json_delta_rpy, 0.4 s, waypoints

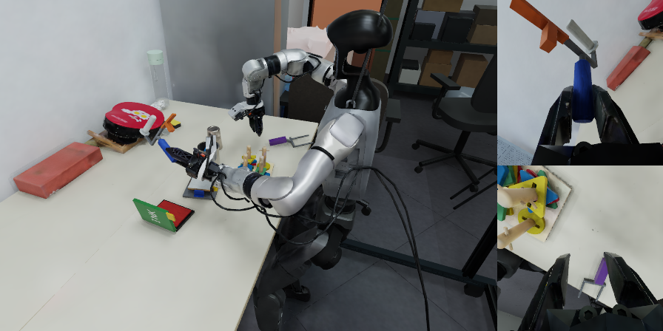R 295 -135 98, -12 1 -99, 66 -74 -9, 39. L 412 216 190, 97 -2 26, 22 -46 -86, 20. Camera -16 792 627, 28 -77 -57, -94 -35 0

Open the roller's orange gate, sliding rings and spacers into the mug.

{"right": {"position": {"x": -15.8, "y": -56.8, "z": -33.6}, "rotation": {"roll": -9.2, "pitch": 6.3, "yaw": -9.8}, "grip": 0.49}, "left": {"position": {"x": -16.6, "y": 24.9, "z": -2.1}, "rotation": {"roll": -15.5, "pitch": 2.9, "yaw": 2.6}, "grip": 0.09}}
